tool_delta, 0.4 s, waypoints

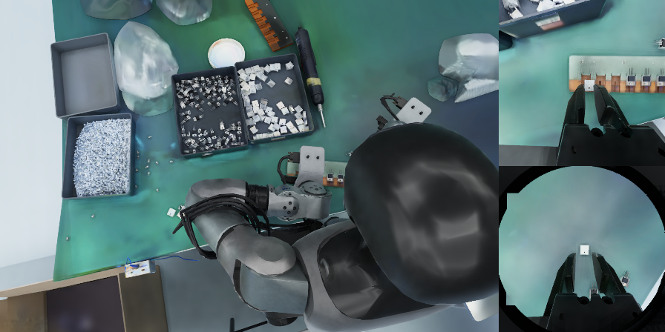R 339 724 276, 35 87 36, 71 0 -70, 24. L 124 727 170, 4 88 48, 100 0 -10, 13. Camera 756, 0 96 27, 100 0 0

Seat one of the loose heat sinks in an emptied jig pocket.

R503501500499502500501 L506498501501503498487
